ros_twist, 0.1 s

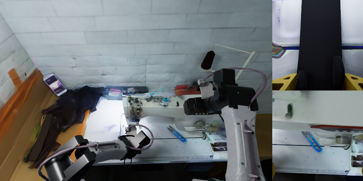R 279 -279 310, 48 2 -88, 4 -100 0, 94. L 247 28 20, 51 1 -86, 0 -100 -1, 46. Camera -85 0 821, 68 -1 -73, -3 -100 -1

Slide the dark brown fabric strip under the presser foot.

right_twist: {linear: {x: 0.000, y: 0.000, z: 0.000}, angular: {x: 0.00, y: 0.00, z: 0.00}}
right_gripper: {position: 0.094}
left_twist: {linear: {x: 0.000, y: 0.000, z: 0.000}, angular: {x: 0.00, y: 0.00, z: 0.00}}
left_gripper: {position: 0.068}
